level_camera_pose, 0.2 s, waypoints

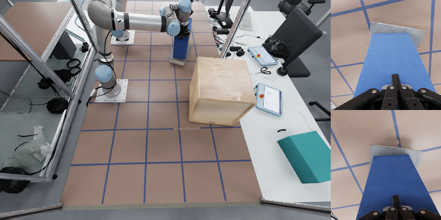R 143 701 1062, 6 93 36, -98 0 18, 0. L 184 698 1299, -6 93 -36, 98 0 -18, 1. Camera 993, 2 87 49, 100 -2 0
R536675516506593536402500518000 L546675575494593464598500482001

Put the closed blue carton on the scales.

R536676516507593537402500518000 L546675573493593463598500482000
